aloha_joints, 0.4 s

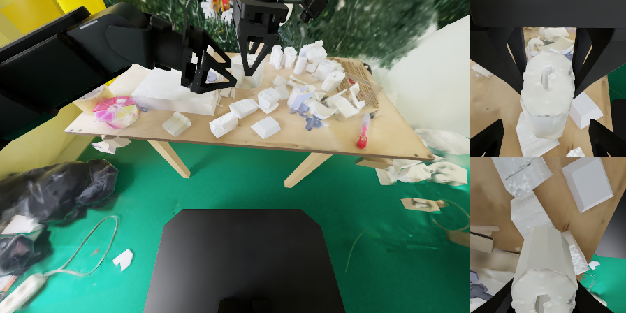R joints -120 16 114 -89 68 -32 -69, 519 -1 138, -1 10 -99, -99 -11 0, 39. L joints 73 -47 -68 107 87 -25 -37, 515 39 125, 12 -91 -40, -99 -13 0, 70. Torso joints 300. Base. Camera 220 26 277, 50 0 -87, 0 -100 0
[1.267, -0.813, -1.191, 1.869, 1.513, -0.429, -0.642, 0.70, -2.101, 0.279, 1.992, -1.551, 1.179, -0.560, -1.213, 0.39, 0.300, 0.000, 0.000, 0.000]

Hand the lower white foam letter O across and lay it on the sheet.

[1.260, -0.784, -1.199, 1.869, 1.493, -0.406, -0.636, 0.69, -2.101, 0.279, 1.991, -1.551, 1.179, -0.560, -1.213, 0.34, 0.300, 0.000, 0.000, -0.001]
